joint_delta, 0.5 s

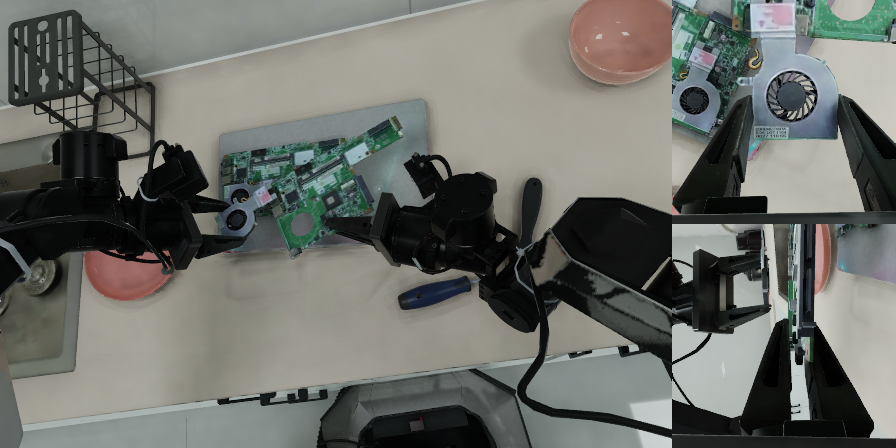R joints 37 126 -47 -72 26 78, 367 33 131, 42 89 -17, -10 -15 -98, 5. L joints -10 115 -89 37 -35 53, 396 172 146, 15 -62 -77, -93 -35 10, 50. Camera 143 -42 720, 36 12 -93, -15 -97 -18

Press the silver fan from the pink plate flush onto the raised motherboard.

R500500500500500500495 L417511448510507455459
